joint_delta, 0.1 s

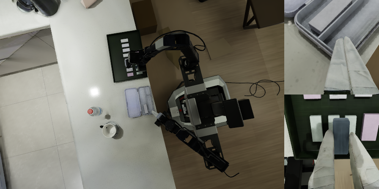R joints -10 112 -56 16 0 -6, 347 -388 61, 26 -3 -97, -7 -100 1, 16. L joints -51 145 -41 -80 0 3, 313 -55 21, 56 -71 -43, -79 -62 0, 0. Camera 389 -92 1234, -2 -9 -100, -97 23 0

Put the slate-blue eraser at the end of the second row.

R443504488508519466494 L502497504499494501500
